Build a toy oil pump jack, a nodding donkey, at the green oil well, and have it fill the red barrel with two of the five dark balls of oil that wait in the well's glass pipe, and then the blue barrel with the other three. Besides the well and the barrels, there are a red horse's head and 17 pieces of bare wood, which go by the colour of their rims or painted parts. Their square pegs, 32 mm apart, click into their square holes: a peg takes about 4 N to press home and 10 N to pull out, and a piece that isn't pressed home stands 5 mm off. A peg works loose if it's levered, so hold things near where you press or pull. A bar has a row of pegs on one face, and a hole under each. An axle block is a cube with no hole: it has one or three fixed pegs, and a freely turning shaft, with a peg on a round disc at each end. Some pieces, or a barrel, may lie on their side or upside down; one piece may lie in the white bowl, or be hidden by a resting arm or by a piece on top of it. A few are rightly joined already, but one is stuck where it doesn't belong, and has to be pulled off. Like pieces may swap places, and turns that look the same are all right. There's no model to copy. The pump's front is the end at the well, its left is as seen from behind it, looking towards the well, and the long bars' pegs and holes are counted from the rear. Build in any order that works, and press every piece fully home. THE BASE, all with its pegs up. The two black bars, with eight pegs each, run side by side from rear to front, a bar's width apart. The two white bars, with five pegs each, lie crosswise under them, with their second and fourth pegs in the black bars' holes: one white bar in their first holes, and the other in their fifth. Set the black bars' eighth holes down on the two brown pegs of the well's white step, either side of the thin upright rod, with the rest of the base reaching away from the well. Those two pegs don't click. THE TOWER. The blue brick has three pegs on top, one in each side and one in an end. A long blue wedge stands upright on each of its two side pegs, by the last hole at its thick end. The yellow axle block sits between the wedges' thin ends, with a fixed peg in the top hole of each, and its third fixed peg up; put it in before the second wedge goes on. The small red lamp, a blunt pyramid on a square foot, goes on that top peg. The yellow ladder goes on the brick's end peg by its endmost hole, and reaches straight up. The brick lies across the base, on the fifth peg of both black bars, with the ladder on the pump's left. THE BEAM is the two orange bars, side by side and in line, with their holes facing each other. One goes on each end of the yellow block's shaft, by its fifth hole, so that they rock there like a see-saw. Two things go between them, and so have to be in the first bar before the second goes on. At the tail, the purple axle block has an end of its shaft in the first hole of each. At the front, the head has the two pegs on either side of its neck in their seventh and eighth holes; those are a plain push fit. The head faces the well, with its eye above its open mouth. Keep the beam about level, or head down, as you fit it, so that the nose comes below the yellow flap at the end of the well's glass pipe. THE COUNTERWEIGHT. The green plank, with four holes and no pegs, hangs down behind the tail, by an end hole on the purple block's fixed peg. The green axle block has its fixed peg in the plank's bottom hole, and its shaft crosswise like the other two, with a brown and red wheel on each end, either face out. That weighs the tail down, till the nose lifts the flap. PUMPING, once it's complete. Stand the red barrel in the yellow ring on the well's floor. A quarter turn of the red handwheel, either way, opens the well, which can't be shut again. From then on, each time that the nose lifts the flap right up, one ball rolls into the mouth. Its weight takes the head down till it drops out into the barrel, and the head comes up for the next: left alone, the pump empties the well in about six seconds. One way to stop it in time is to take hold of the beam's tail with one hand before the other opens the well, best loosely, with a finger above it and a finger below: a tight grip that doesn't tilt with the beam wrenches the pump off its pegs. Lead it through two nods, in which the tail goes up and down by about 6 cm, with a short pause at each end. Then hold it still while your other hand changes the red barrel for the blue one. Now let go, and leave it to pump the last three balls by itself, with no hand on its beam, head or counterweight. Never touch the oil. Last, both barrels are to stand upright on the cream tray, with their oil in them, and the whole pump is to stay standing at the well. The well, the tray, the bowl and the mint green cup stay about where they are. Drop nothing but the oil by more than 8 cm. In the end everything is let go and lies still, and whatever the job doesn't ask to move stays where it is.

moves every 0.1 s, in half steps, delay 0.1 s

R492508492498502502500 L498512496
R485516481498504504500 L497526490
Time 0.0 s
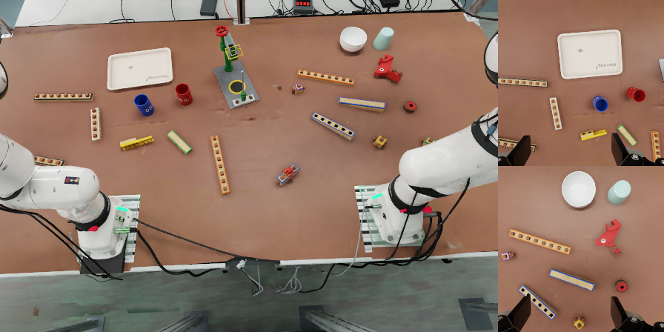C567 R624652460499600501600501506090e630587340 L354626440503600503599497511089e365588325

R470532462494510506500 L491550481500498500492
R455542445493514510500 L488570469500496500492
R451538443495514510500 L486566461500496500492
R446538435495514512500 L485568451502496502493
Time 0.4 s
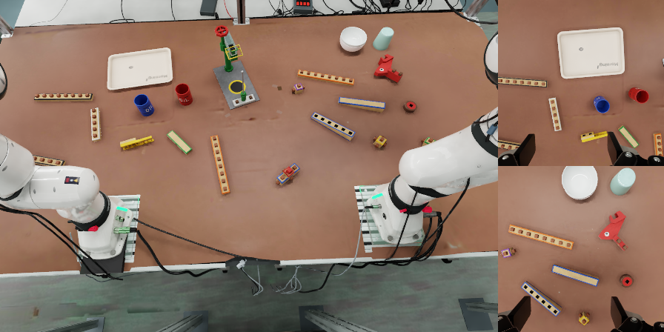C567 R622658456498600497600502502090e630587339 L353634440503600502599497511082e365588324

R444536427495516512500 L485568445502496502493
R441540420495518514500 L483574441502496502493
R439544418493520514495 L482578439502496502492
R439546418493520512495 L479582441502496504493
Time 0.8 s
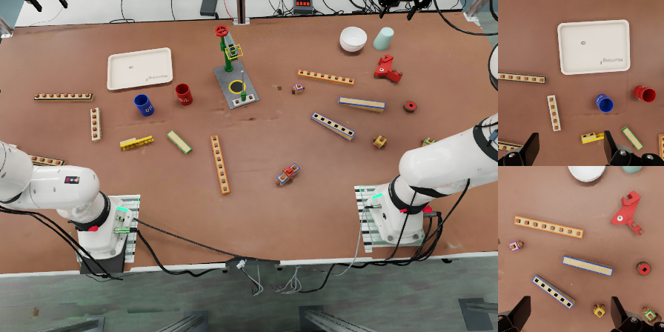C567 R615665448493599492600506495090e629586334 L351646436504600501599496513075e365587318

R439546418493520512495 L479582441504496504493
R439546420493518512500 L479582443504496504493
R439546420493518512500 L477580443504496504493
R441546420493520512500 L477580443502496506493
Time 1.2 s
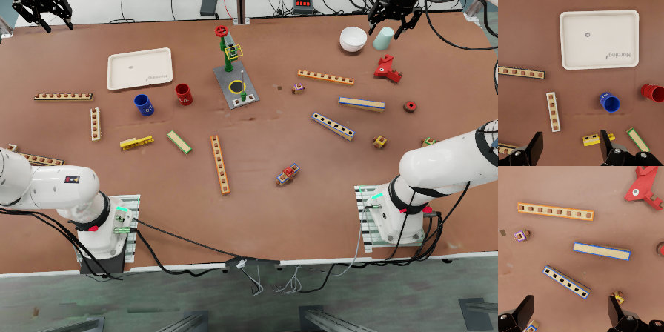C567 R607673438488598487599510486085e629585329 L349659431504600501599496515064e365586312

R441544420493520512500 L477578443502498506500
R441544420493520512500 L479578445502498506500
R441544420493520512500 L479576445504498506500
R441544420493520510495 L477576447504496504500
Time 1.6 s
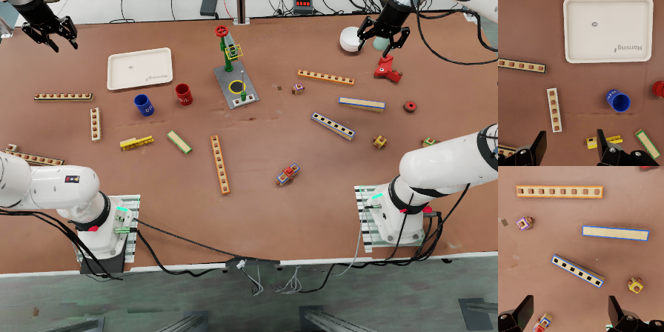C567 R599682428482597482596513477085e629585325 L347673425503600501598497517060e365586309

R441544420491520510500 L477576445504496504500
R440544422491520510500 L477574447502498504500
R440542422491520510500 L477574447502498506500
R442542425491520510500 L479574449502498506500
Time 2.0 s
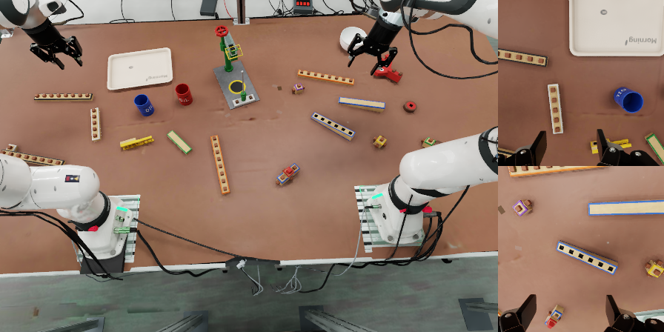C567 R591690417477595477594515468080e629585322 L344687420503600500598497520060e365586307

R442542425491520510500 L479574449504498506500
R442542425491518510500 L479574451504498504500
R442544425492518508500 L479574451
R444542425492520508500 L479574451502498504500
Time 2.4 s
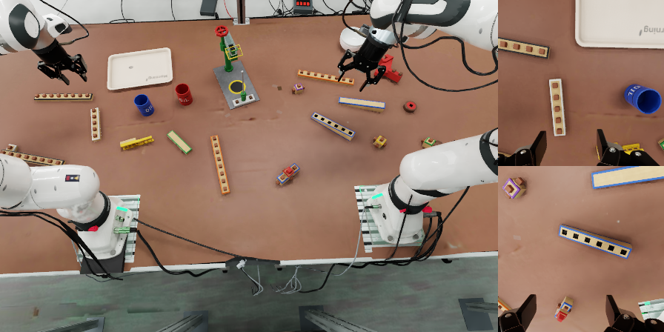C567 R584699407472592473590516460080e628585320 L342700414503600500598497521060e365586307

R444542425490520507500 L477574453
R444542425490520507500 L476576457
R444542427490520507500 L476580461500500504500
R444544429490518505500 L474586462
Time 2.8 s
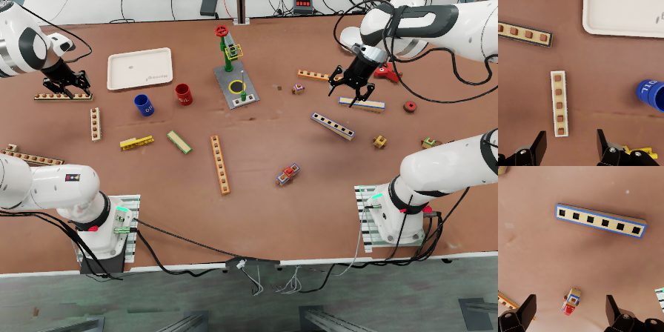C567 R576707397466589468586515451080e628585320 L340712408502600501597497524060e364586307

R444544429490518505500 L474590464500500506500
R444546429488518505500 L472592464
R444548431488518505500 L474588466498500504500
R444552433486518505500 L476582469
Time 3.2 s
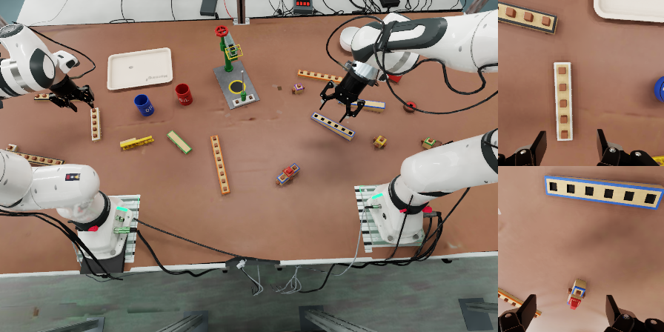C567 R568714387461585465582514444080e627585320 L338725402502600501597498526060e363586311

R444556435486518503500 L476576471
R442560434484518503500 L481560477
R442562434484516503500 L485548481500502502500
R442562434482516503500 L487536487
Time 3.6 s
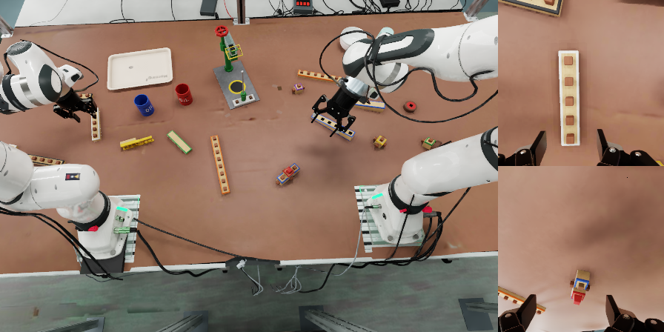C567 R561721376456582462577512437080e626585322 L336735398501600500596499526060e362587318

R442564434482514503500 L490522491
R444564437482514503500 L492512496
R445562439484512503500 L494506498
R461548456490508503500 L494502498
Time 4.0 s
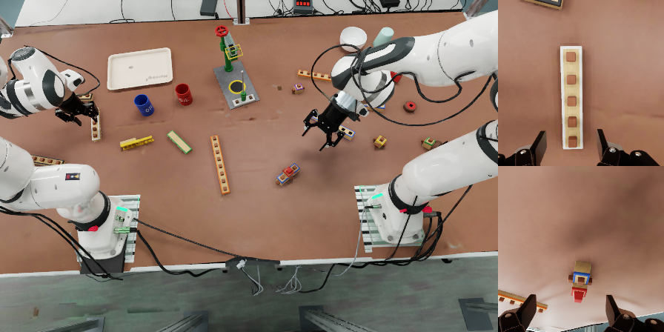C567 R553729366452577458571506430080e622586328 L335739397500600500596500526060e361587321

R466544460492508502500 L494502498
R468538466492508504500 L494502498
R468534468492508504500 L496502498
R470532470494506502500 L498502496
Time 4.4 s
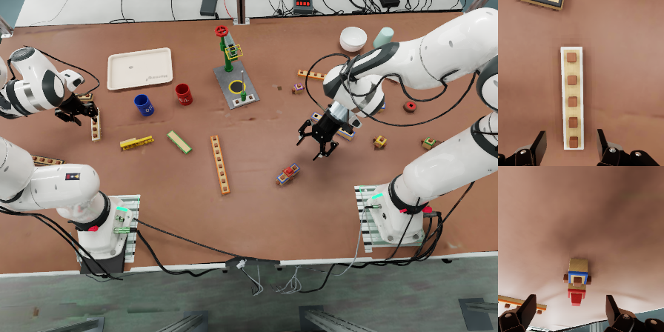C567 R548735360449574455568502427080e618587334 L335739397500600500597500526060e361587321

R473530476496504502500
R475524481
R475520487498502502500
R477518489
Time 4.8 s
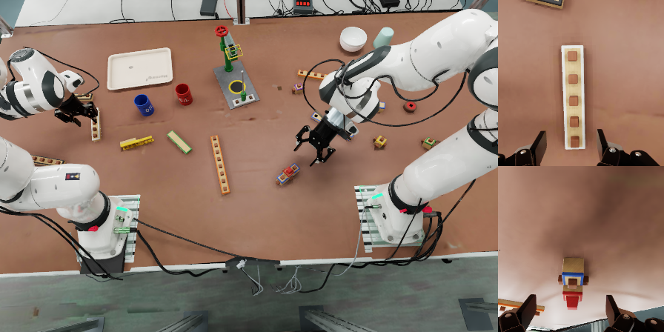C567 R546738356448572454567500425080e615588338 L334739397500600500597500525060e361587321

R477518489498504502500
R477518489
R479518489
R481516491
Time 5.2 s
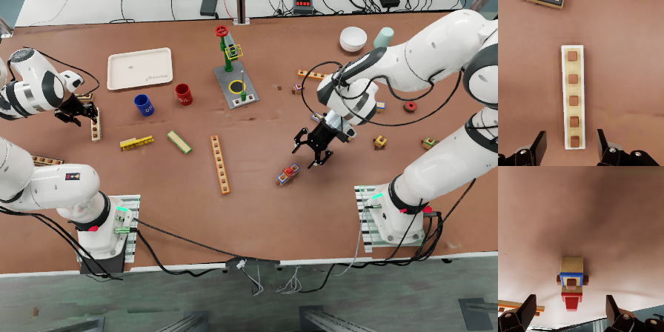C567 R545740354448571453565499424080e614589339 L334739397500600500597500525060e361587321

R484512495
R486510497
R486508499
R488508499
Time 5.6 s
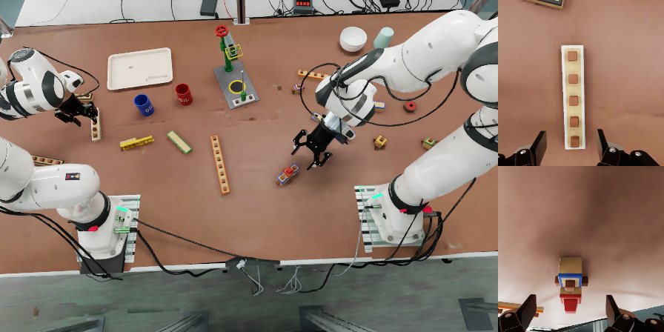C567 R544740354448571453565498424080e613589340 L334739397500600500597500525060e361587321

R488508499
R490506499
R492506500
R496502500
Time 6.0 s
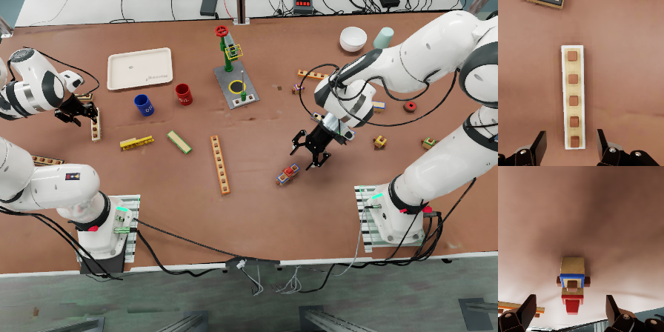C567 R543741354447571454565499424080e613590341 L334739397500600500597500525060e361587321

hold
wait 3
L500506500
L500512500
L502528500
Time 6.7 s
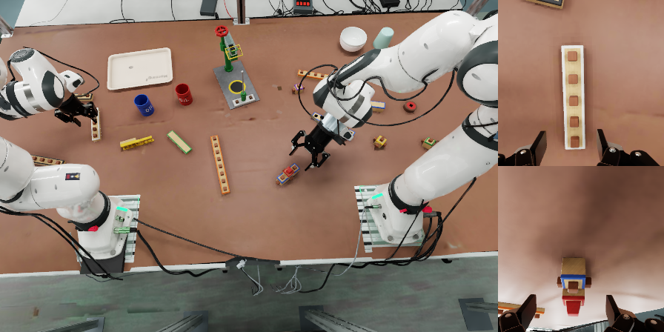C567 R542742353447571454565499424080e612590341 L334739397500600501597500525060e361588322

L502544498
L502556498
L502560498
L504556500
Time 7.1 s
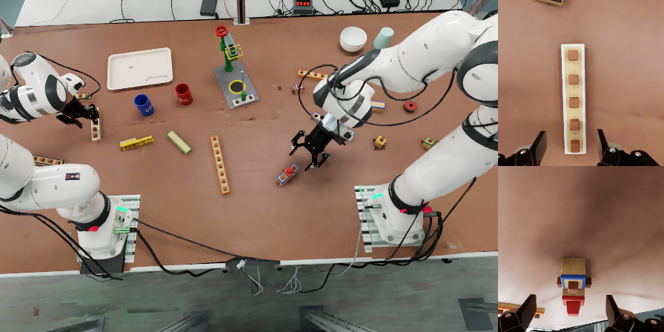C567 R542742353447571454565499424080e612590341 L334743396500600502597500526060e361588325

L506548502
L506538504
L506532506
L504526508
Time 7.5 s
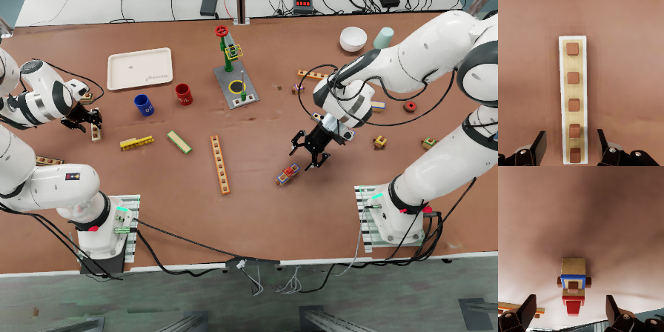C567 R542742353447571454565499424080e612590341 L334749395500600501597500526060e360590331

L503524510
L503524510
L501522510
L501520510
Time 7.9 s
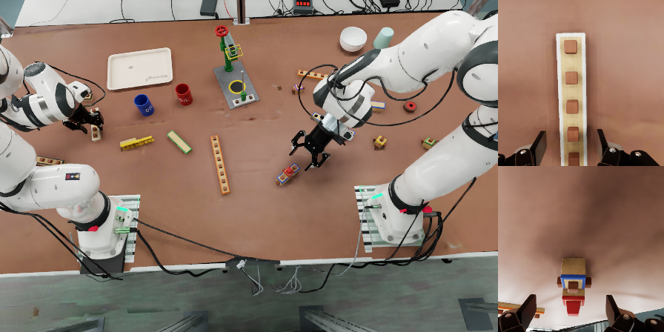C567 R542742353447571454565499424080e612590341 L335752395500600501597500526060e360591334

L499516510
L499514510
L499510510
L501510510
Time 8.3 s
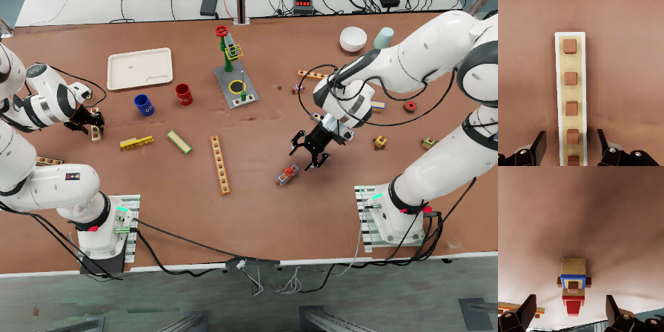C567 R542742353447571454565499424080e612590341 L335753395500600501597500525060e360592335

L502508508
L502508508
L500508504
L498504502
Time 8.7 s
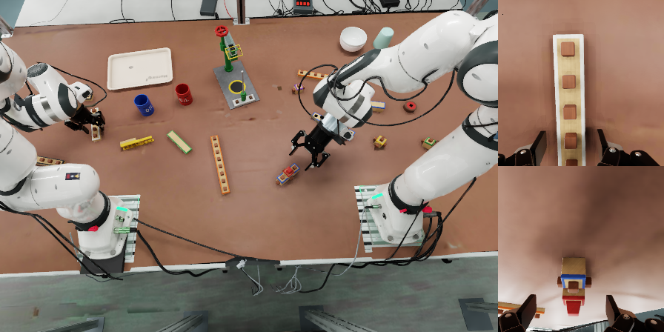C567 R542742354447571454565500424080e612590341 L335754396500600501597500525060e360592336

L498502500
hold
hold
hold
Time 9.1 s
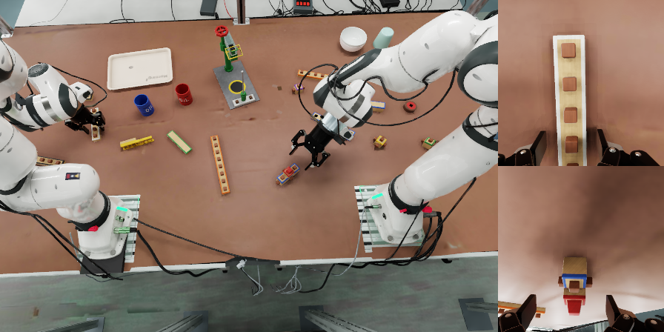C567 R543741354447571454565500424080e612590341 L334754396500600500597500525060e359593338

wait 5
L502496500500498500460
L502496500500498500460
L502496500500498500460
L502496500500498500460
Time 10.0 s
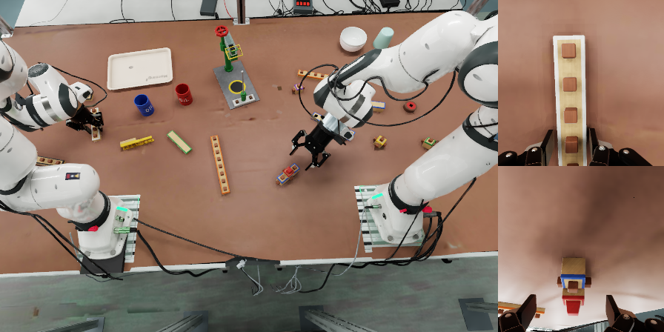C567 R543741354447571454565500424080e612590341 L334754397500600500597500525038e359593338

L502496500500498500469
L502496498500498500469
L502496498500498500469
hold
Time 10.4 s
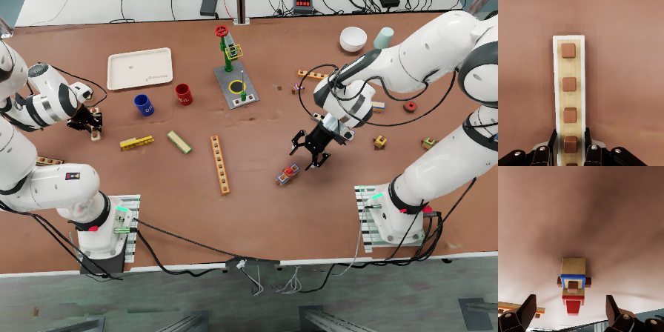C567 R543741354447571454565500424080e612590341 L334754397500600500597500525031e359593338

hold
hold
hold
hold
hold
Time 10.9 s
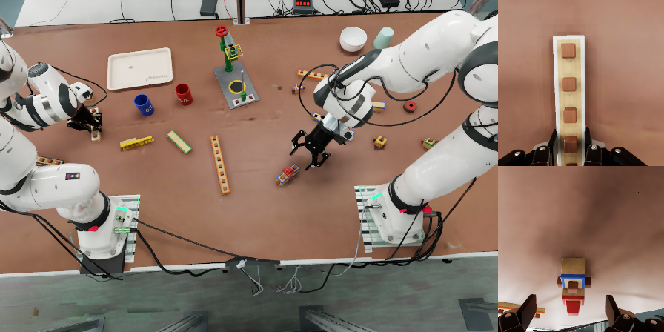C567 R543741354447571454565500424080e612590341 L334754397500600500596500526031e359593337

hold
hold
hold
L500500496
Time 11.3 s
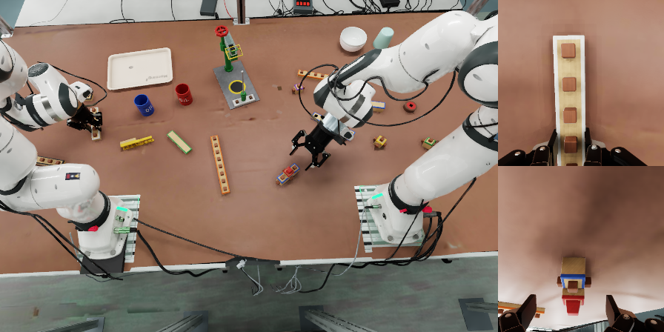C567 R543741354447571454565500424080e612590341 L335754397500600501596500526031e360593337

L500500496
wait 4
L500492500
L500484500
L500464500
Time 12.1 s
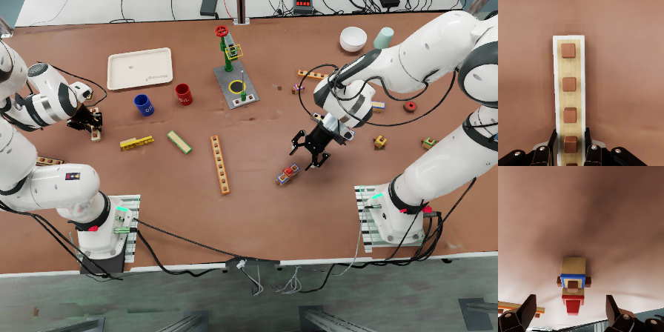C567 R543741354447571454565500424080e612590341 L335754396500600500596500526031e360592336

L500448500
L514428503502504502490
L528416502502506502490
L558408503502512502490
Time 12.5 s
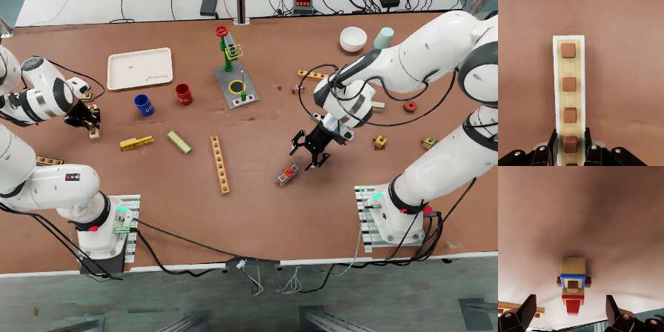C567 R543741354447571454565500424080e612590341 L336747397501600500596499527031e361590330

L580404503502516502490
L600408506502520502490
L610410506502524504490
L604432508502526504490
